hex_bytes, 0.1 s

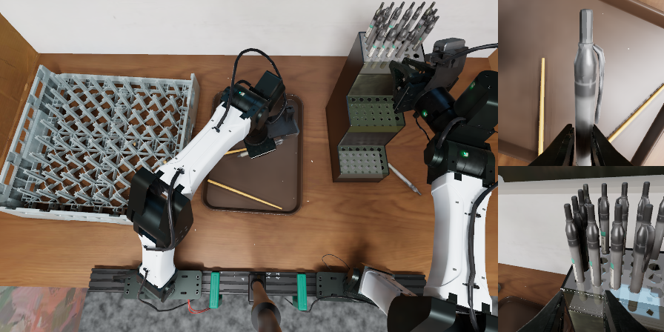R 294 510 391, -31 22 93, 95 12 29, 24. L 27 743 320, 18 98 7, 30 1 -95, 10. Camera 906, -1 94 34, 100 1 0

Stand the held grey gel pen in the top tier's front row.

75B7717FC8757BC8E9BC082B82176981181E6EAFFF
